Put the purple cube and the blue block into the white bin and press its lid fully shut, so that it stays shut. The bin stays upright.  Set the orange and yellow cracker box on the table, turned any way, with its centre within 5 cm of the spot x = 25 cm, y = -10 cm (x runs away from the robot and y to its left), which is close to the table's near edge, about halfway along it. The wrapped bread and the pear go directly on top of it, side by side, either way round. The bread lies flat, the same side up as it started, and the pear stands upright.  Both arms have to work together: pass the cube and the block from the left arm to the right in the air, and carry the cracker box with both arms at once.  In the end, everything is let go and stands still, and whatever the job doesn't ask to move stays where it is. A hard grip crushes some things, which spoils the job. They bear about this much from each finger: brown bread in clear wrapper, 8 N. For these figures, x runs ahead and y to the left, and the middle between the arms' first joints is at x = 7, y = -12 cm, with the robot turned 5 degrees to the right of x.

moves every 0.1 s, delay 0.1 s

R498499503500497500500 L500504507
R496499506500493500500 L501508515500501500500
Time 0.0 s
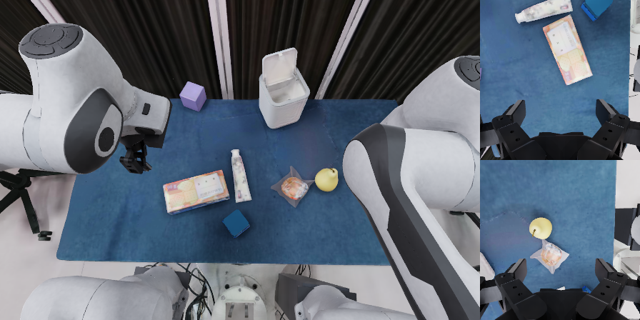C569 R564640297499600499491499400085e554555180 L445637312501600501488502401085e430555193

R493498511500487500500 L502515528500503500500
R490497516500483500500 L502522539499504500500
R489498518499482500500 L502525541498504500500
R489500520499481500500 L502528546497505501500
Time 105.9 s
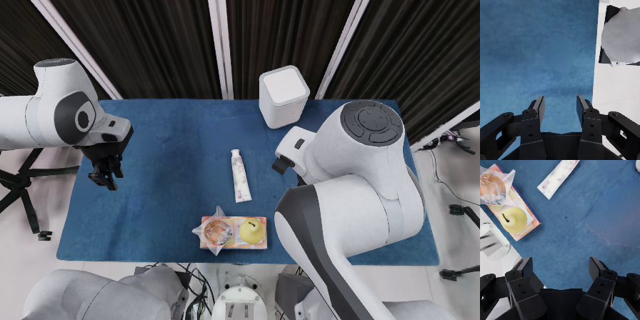C569 R532647289497600502559500581070e568558175 L409669303499590457499457410040e423548229

R510495502498497497500
R510495501498498497500
R510495501498498497500
R510494501498498497500
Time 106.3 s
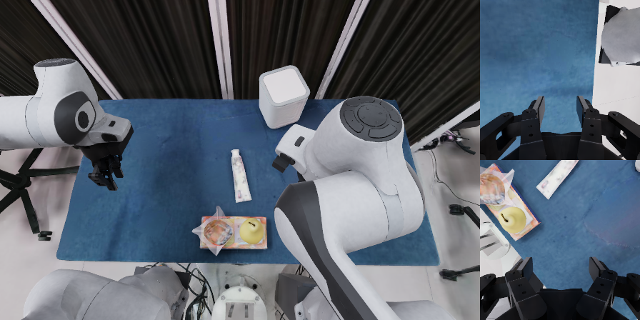C569 R533647290498600501559500581070e567558176 L409669303499590457499457410040e423548229

R508495502499498498500
R505497502
R502499501
hold
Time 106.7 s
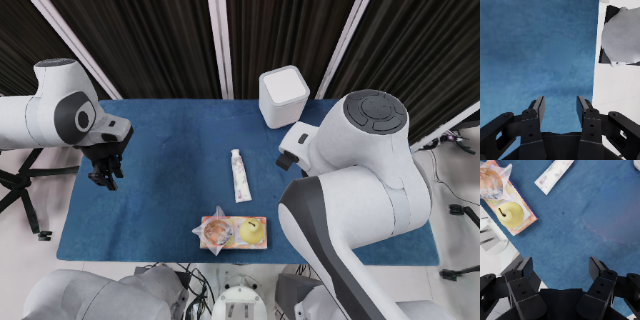C569 R535645290499600500558500582070e568557177 L409669303499590457499457410040e423548229

hold
hold
hold
hold
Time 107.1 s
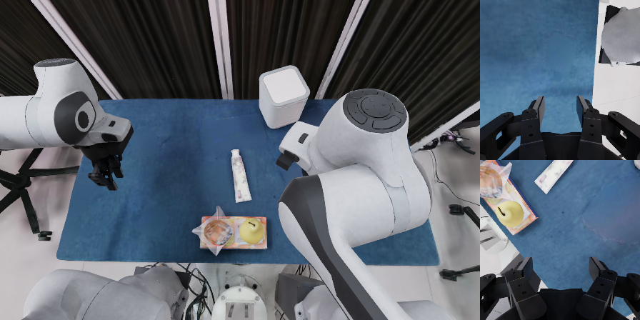C569 R535646290500600500558500582070e568557177 L409669303499590457499457410040e423548229

hold
hold
hold
hold
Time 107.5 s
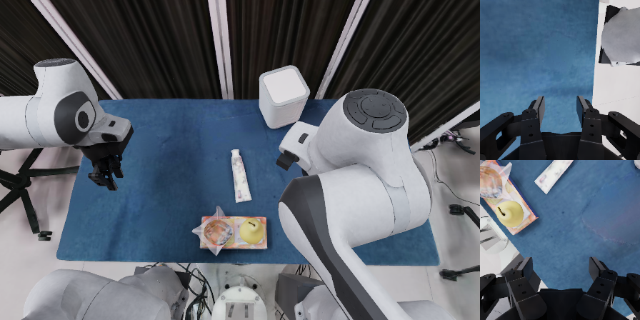C569 R535646290500600500558500582070e568557177 L409669303499590457499457410040e423548229

hold
hold
hold
hold
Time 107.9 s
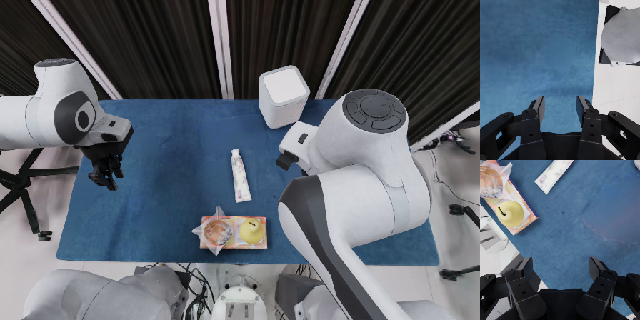C569 R535646290500600500557500582070e568557177 L409669303499590457499457410040e423548229

hold
hold
hold
hold
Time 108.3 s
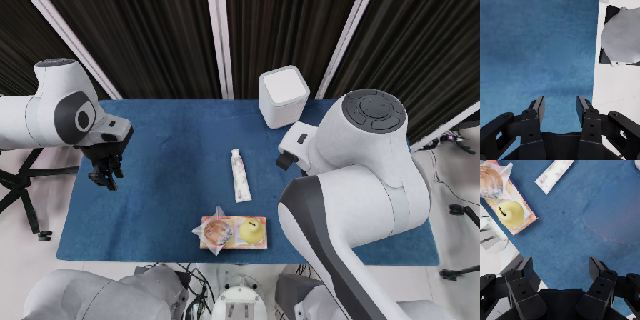C569 R535646290500600500557500582070e568557177 L409669303499590457499457410040e423548229

done
